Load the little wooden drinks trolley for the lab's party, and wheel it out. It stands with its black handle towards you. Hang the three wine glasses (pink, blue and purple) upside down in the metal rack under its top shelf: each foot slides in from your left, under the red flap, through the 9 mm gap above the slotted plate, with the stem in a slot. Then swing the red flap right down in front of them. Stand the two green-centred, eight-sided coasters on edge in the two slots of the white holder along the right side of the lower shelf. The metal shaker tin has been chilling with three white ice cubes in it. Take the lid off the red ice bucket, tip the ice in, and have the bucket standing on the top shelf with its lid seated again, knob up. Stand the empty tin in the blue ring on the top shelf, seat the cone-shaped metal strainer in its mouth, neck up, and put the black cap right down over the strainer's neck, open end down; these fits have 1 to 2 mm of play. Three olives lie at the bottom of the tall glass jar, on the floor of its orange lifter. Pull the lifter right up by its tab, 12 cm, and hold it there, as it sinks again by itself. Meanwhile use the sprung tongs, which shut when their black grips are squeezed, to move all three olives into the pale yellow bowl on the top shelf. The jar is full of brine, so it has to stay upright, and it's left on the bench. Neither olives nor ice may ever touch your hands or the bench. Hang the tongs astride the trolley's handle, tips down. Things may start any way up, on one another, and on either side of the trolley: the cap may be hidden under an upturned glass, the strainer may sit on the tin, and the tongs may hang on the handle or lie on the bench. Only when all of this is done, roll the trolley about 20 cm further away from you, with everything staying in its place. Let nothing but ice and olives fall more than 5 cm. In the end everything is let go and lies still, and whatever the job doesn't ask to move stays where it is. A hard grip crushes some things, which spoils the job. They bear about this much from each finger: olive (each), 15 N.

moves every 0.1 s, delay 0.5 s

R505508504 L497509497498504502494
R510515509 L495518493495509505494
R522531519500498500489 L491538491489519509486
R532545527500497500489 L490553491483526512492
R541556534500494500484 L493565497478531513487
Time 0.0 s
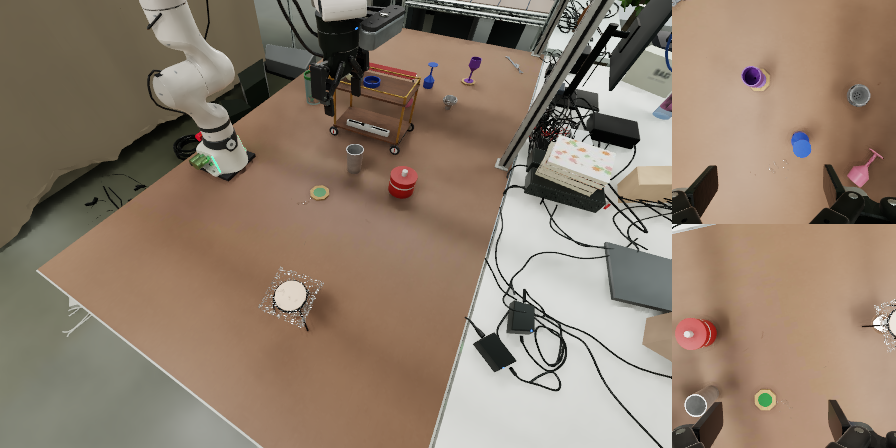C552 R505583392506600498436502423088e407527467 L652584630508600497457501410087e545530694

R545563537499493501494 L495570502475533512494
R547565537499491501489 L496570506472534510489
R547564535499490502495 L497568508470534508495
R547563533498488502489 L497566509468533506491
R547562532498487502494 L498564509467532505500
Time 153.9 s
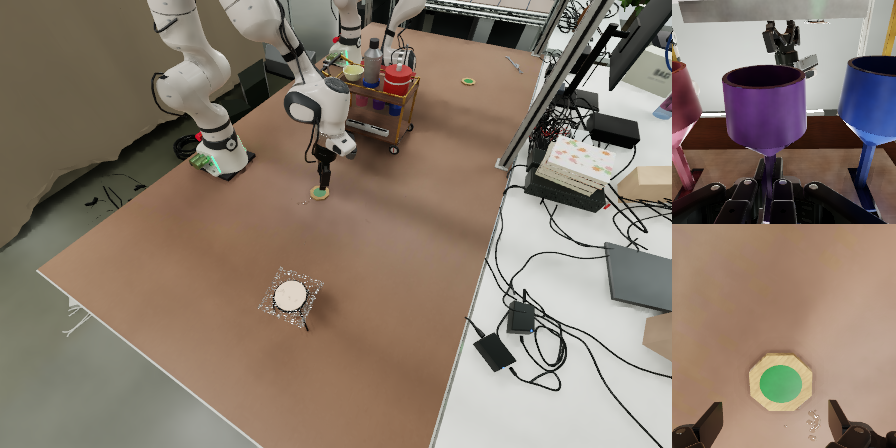C552 R486680435482598498509500400088e420530466 L549648539453467418587499450009e580568658

L499502499
L500502500
L500502500
L500502501
L500502501
L500502501
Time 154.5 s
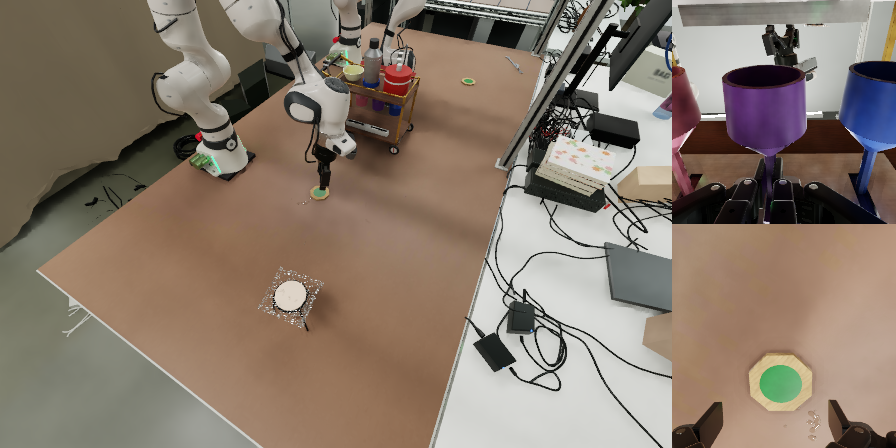C552 R486680435482598498509500400088e420530466 L548648538453468418587499451009e580568658

L500502501
L500502501
L500502501
L500502501
L500502501500500500520
L500502501500500500520
L500502501500500500520
L500497501499500501512
L501495501
L501494500
L501494500
L501494500
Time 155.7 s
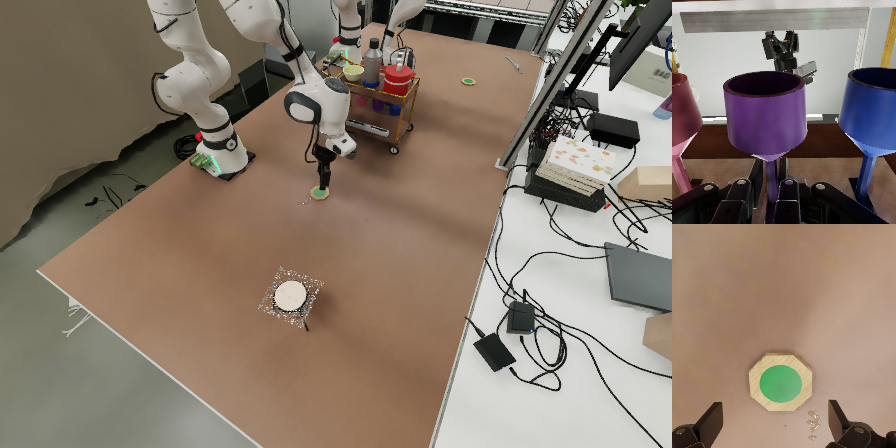C552 R486680435482598498509500400088e420530466 L548650538453469417587499451022e580569658

L501494500
L502494500
L502496500
L501497501
L501498501
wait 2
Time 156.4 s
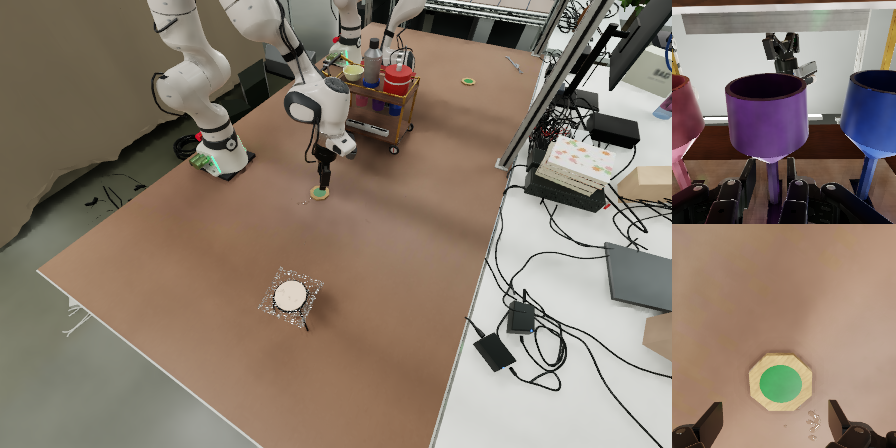C552 R486680435482598498508500400088e420530466 L548649538453469418587499451030e580569658

hold
L506501510
L510503518
L517505531
L520507543
L518502546501502499495
L516496545501502499494
L514476544505503497485
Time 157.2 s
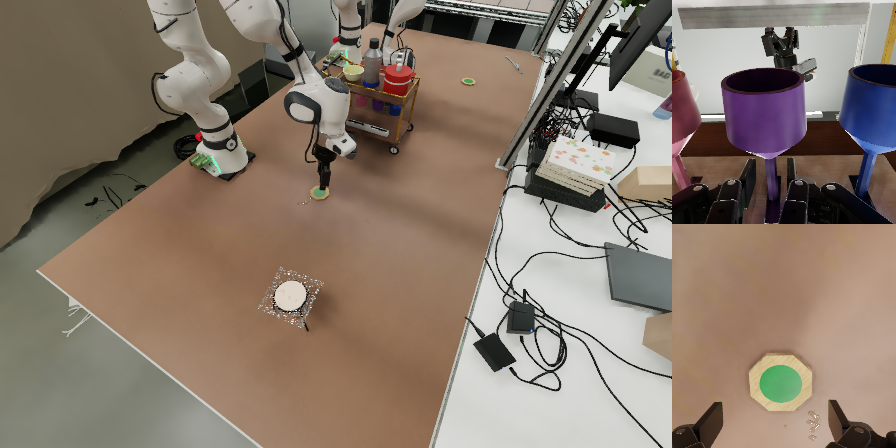C552 R486680435482598498508500400088e420530466 L549649538454468417587499451030e581569659

L513459544509503495489
L511442540516503492482
L508432536522504489490
L502438523524503487486
L498445512524502487493
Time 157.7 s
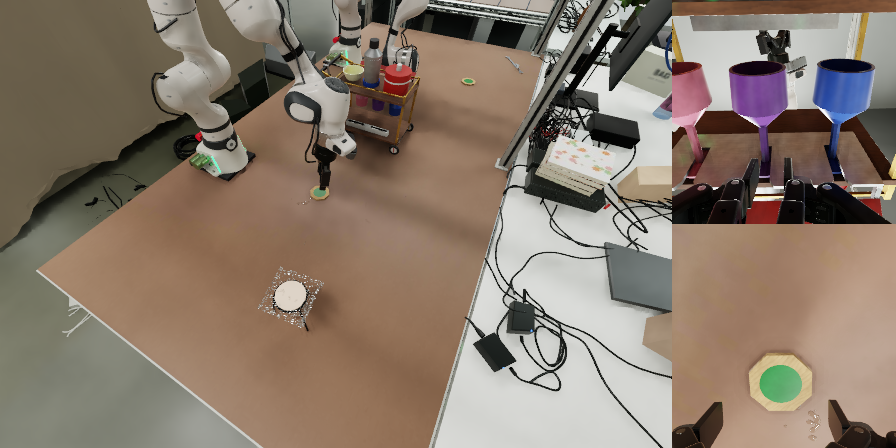C552 R486680435482598498508500400088e420530466 L559650551456468416589500454024e580563666

L494463496519501490494
L495478483514501494500
L497498469510500497500
L500512457507500499500
L503518457505499500500
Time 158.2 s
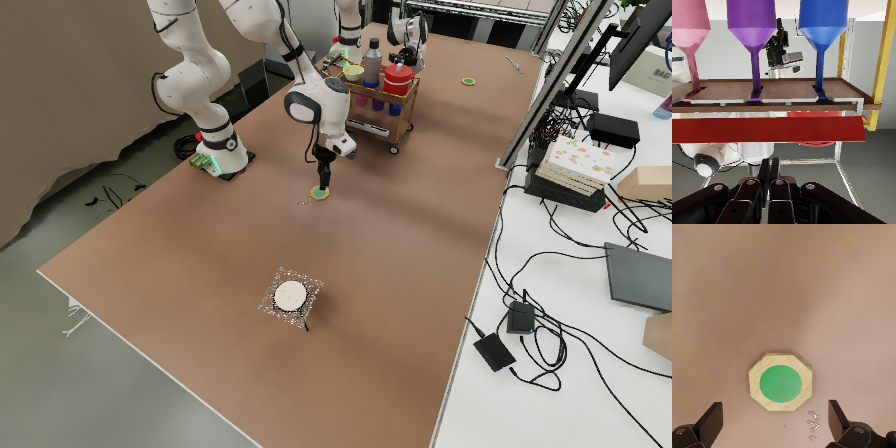C552 R486680435482598498508500400088e420530466 L566627559452486413588499452000e566543678

L505520460503499501500
L506518471
L507516480
L507518487
L506520490
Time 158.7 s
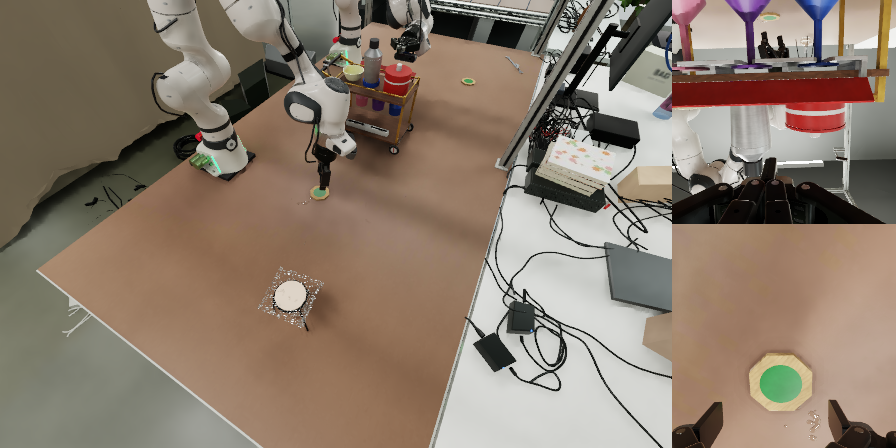C552 R486680435482598498509500400088e420530466 L564620551451498413587498451000e553535682

L504524492
L504526493
L505528494
L506528495
L507527497
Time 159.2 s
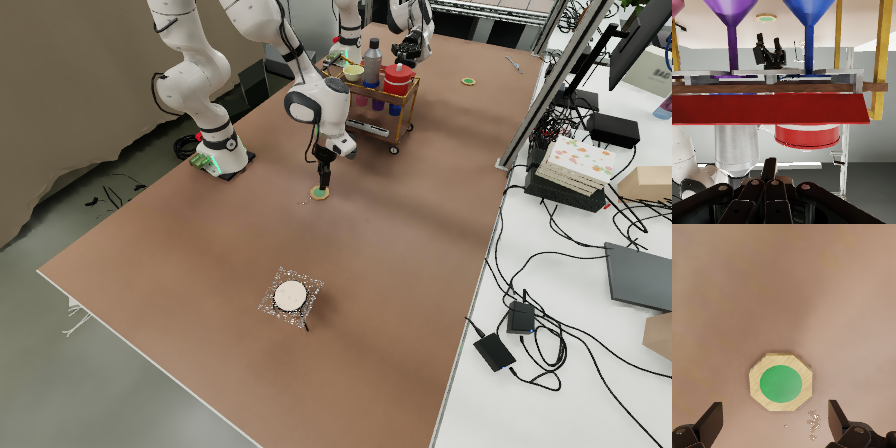C552 R486680435482598498509500400088e420530466 L565623546451498413587500451000e557538677

L508527499
L507526499
L505525498
L503525496
L502525495
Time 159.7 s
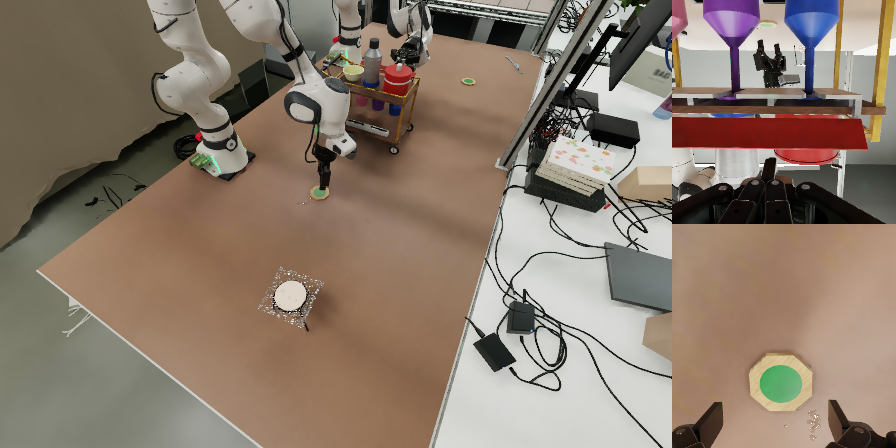C552 R486680435482598498509500400088e420530466 L565628546451498413587502451000e561540676

L501523493
L500522492
L499520490
L498518489
L497516488
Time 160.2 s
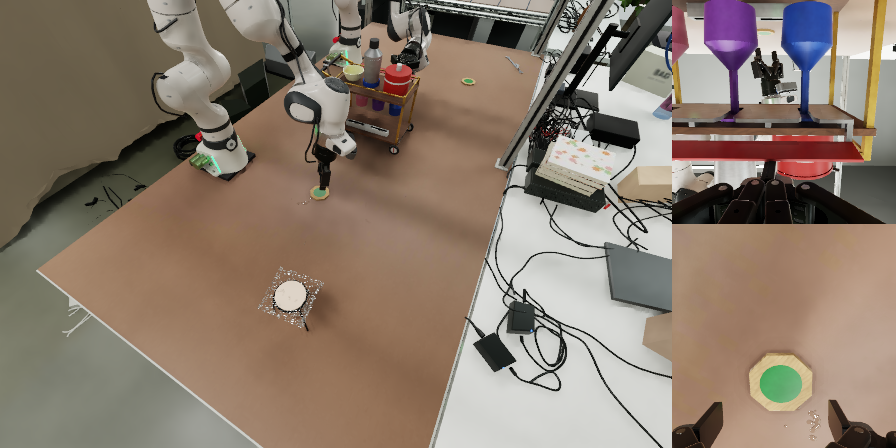C552 R486680435482598498509500400088e420530466 L566634546452498412588502452000e564543674

L498516488
L499515490501501497500
L500514492501501497500
L501514493501500497500
L501513494502500497500
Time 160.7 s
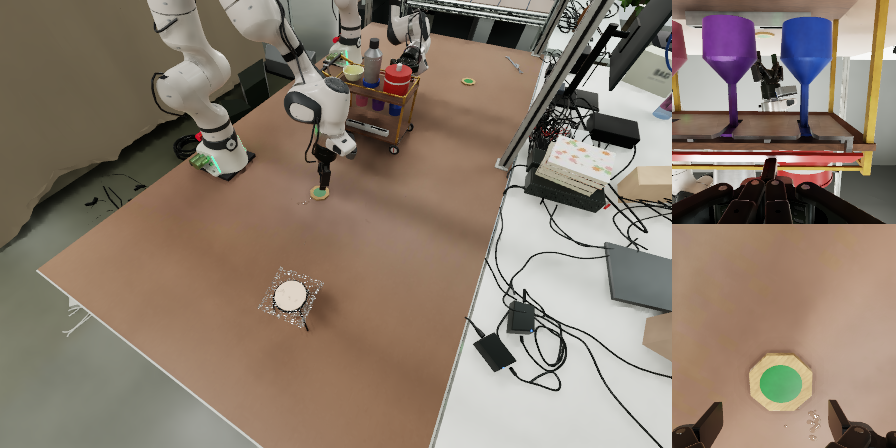C552 R486680435482598498509500400088e420530466 L565637545452498412588502452000e566545672

L501513494502500497500
L501513494502500497500
L500511495
L499508496
L499504498
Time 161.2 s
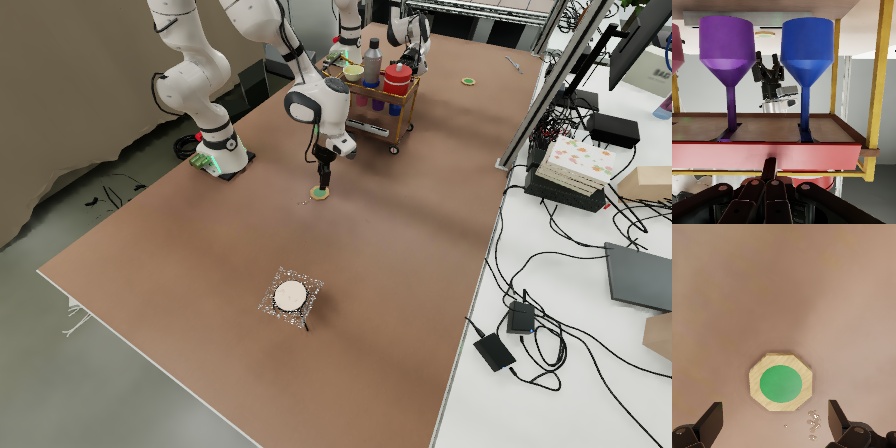C552 R486680435482598498509500400088e420530466 L565637544452497412588502452000e567546671

L498502499
L498500499
L497499499
L497499499
L497499499
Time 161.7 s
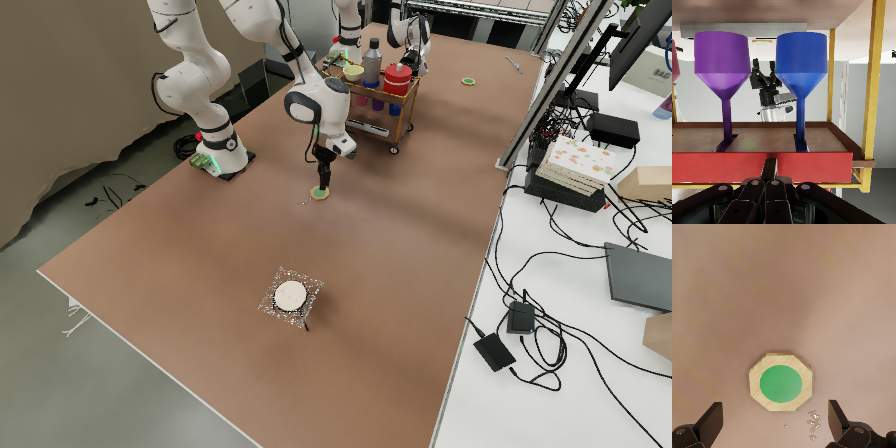C552 R486680435482598498509500400088e420530466 L566641543452500412588500452000e567547670

L497499499
L497499499
L497499499
L497499499
L497499499
L497500498
L497500498
L497500498
L497500498
L497500498
L496500498
L496500498
L496500498
L496500498
L496500498
L496500498
L496500498
L496500498
L496500498
L496500498
L496500498
L496500498
L496500498
L496500498
R500509500 L496500498
R500517499 L496500498
R499528498500501500500 L496500498
R500536497 L496500498
R500534496 L496500498
R501529496 L496500498
R502521497 L496500498
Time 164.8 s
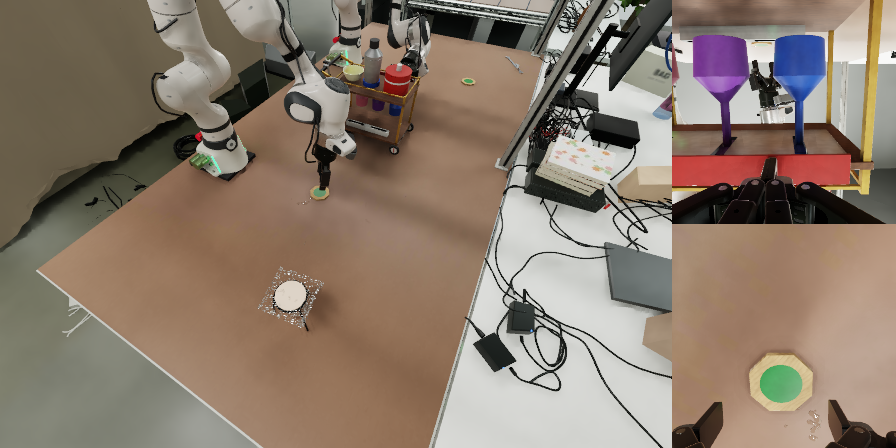C552 R486681435482598498508500400088e422531465 L566641543452500412588500452000e568547670

R503515497 L496500498
R504508497 L496500498
R504504497 L496500498
R504502497 L496500498
R504501497499500497500 L496500498
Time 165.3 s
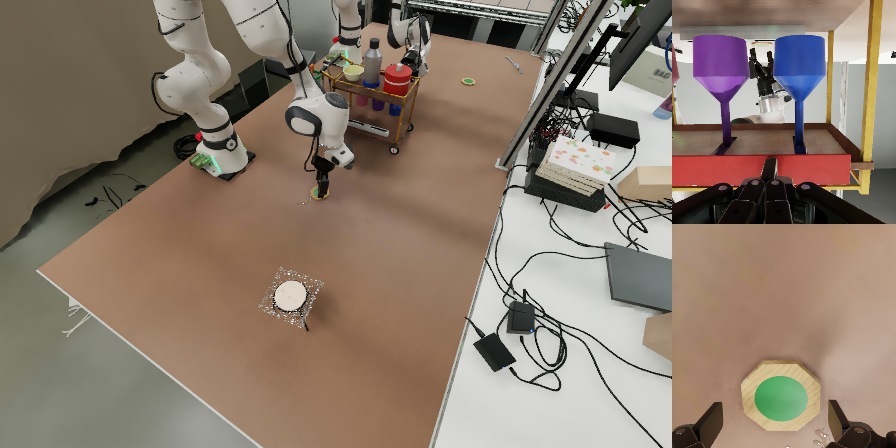C552 R484692435480598499507501400088e428534462 L566641543452500412588500452000e568547670

R504501498 L496500498
R502502499 L496500498
L496500498
R498501501 L496500498
R498500501 L496500498
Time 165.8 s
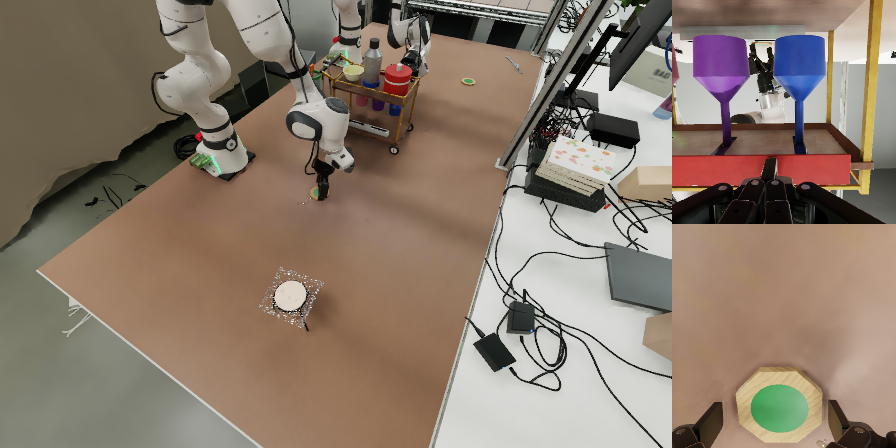C552 R485694435481598499507501400088e430536460 L566641543452500412588500452000e568547670

R498500501 L496500498
R498499501 L496500498
R498499500 L496500498
L496500498
L496500498
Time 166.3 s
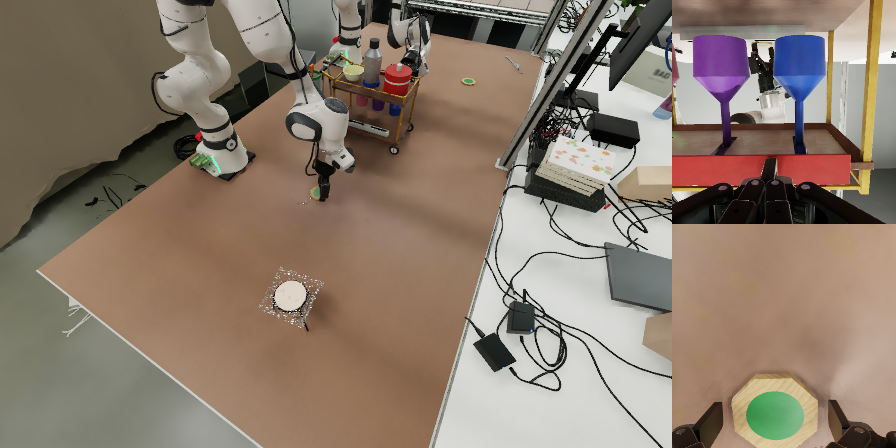C552 R485694434482598498507500400088e430536460 L566641543452500412588500452000e568547670

R500498500 L496500498
R500498500 L496500498
R500498500500500500460 L496500498
R500498500500500500460 L496500498
R500498500500500500460 L496500498
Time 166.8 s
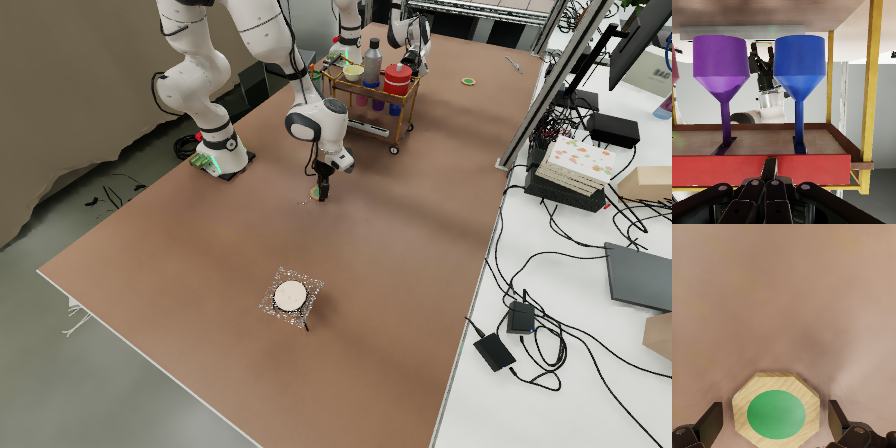C552 R485694435482598499507500400088e430536460 L566641543452500412588500452000e568547670

R500498500500500500460 L496500498
R500498500500500500460 L496500498
R500498500500500500460 L496500498
R500498500500500500460 L496500498
R499499501 L496500498
L496500498
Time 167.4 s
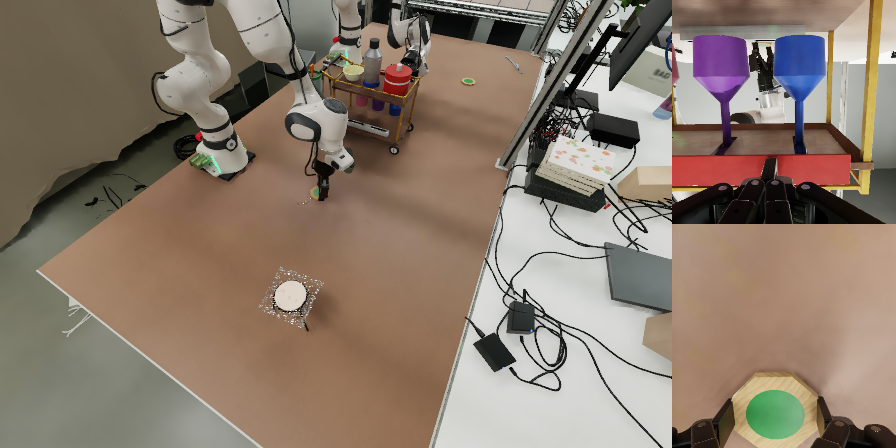C552 R485694434483598498507500400069e430536460 L566641543452500412588500452000e568547670

L496500498
L496500498
L496500498
L496500498
L496500498
L496500498
L496500498
L496500498
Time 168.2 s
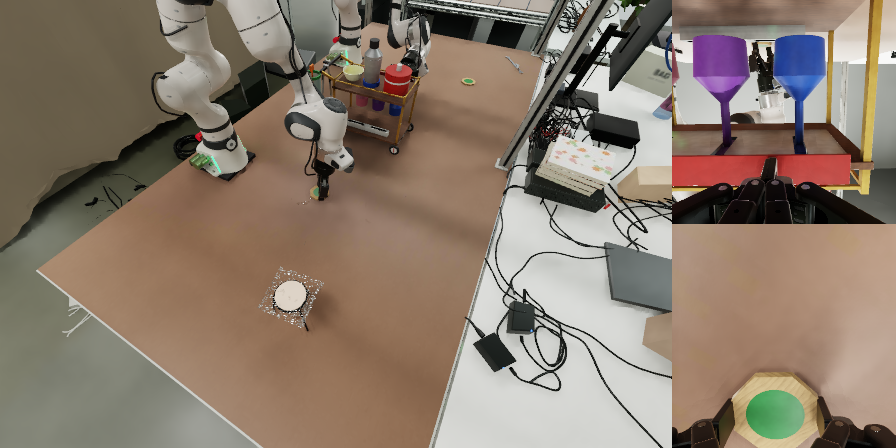C552 R485694435483598498508500400069e429535461 L566641543452500412588500452000e568547671

L496500498
L496500498
L496500498
L496500498
L496500498
L496500498
L496500498
R500491500 L501500506
R500482500 L505500515
R503472503503498499490 L515502528503501499514
R505464507506496498490 L525503541506501498513
R515457520513491494490 L543505556512500496527
R523454530519485490490 L554505567518499494518
R533455543524481485490 L561504571522498492527
R541457551526478482490 L562503572524497491520
R547462557525477479490 L561504569524497492521
R552467560525477477490 L560506567524497492512
R554472562524477475490 L560509564524497492517
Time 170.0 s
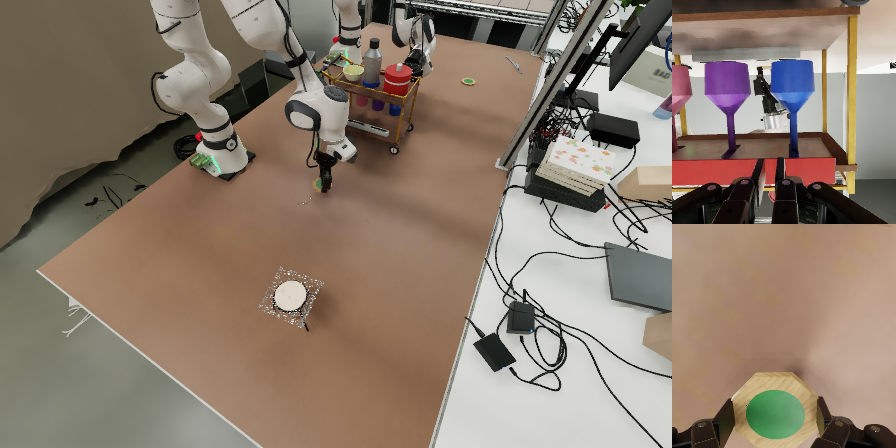C552 R490682440488599506513508401069e423532465 L576646552450510414586498450020e568546674

R556475562523478474490 L563511561524497492511
R558478562522479472490 L564512558523497493516
R560481562522480471490 L566513557523496493510
R562486563521481469490 L566515556523496493516
R565490562521483467490 L567517555523496493509
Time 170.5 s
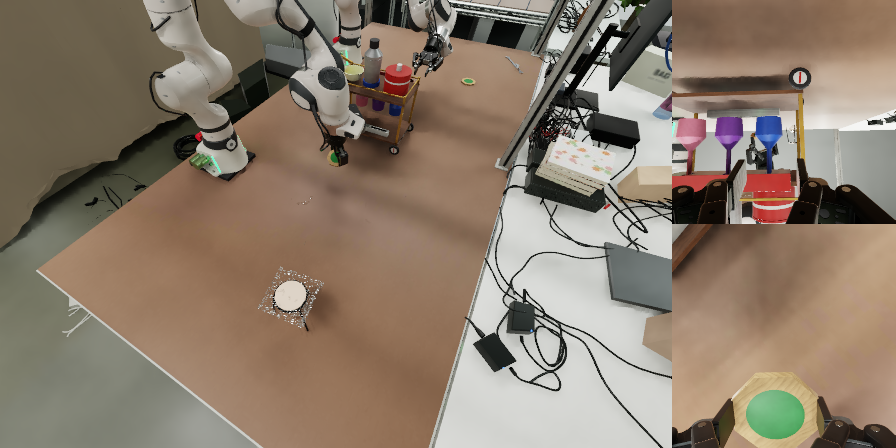C552 R506668462508593535542528414069e417529469 L602651575455542421586498450050e565540682

R566494561521484465490 L568521554523496493516
R567496560520486464490 L569524553523495492508
R563500550518489466490 L569527552524495492514
R559504541516491468490 L569528551524495492506
R548507526512495476490 L569529550525495492505
